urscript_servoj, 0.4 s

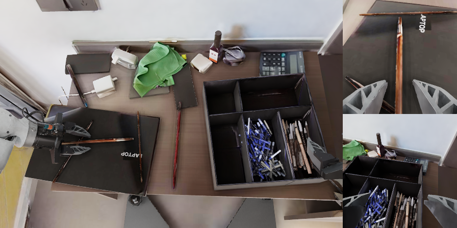R joints -119 -78 124 -134 0 49 48, 356 -295 236, 77 24 -59, 29 -96 -1, 79. L joints 54 -43 -42 -37 -15 -28 -74, 398 333 24, 8 -67 -74, -99 -11 0, 35. Camera 170 -3 843, 37 8 -93, 4 -100 -7
servoj([-2.0732, -1.3662, 2.1571, -2.3443, -0.0081, 0.8562, 0.8403]) # right
rq_move(0) # right
servoj([0.9466, -0.7567, -0.7399, -0.6534, -0.2540, -0.4814, -1.2909]) # left
rq_move(143) # left

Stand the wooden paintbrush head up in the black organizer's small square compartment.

servoj([0.9541, -0.7512, -0.7409, -0.6643, -0.2549, -0.4806, -1.2818]) # left
rq_move(255) # left
